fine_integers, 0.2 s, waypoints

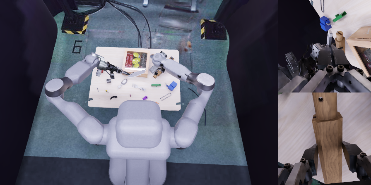R 583 -165 78, 20 -16 -97, 64 77 0, 40. L 480 96 199, -11 -88 -47, 56 33 -76, 4. Camera -40 0 1374, 30 1 -95, 4 -100 0
58328,-16467,7832,9882,27178,-1263,3984,48041,9601,19873,8271,23837,-14886,377

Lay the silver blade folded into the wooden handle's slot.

57729,-16492,5232,11048,26717,-1495,3,48191,10808,20073,8281,23878,-14822,0
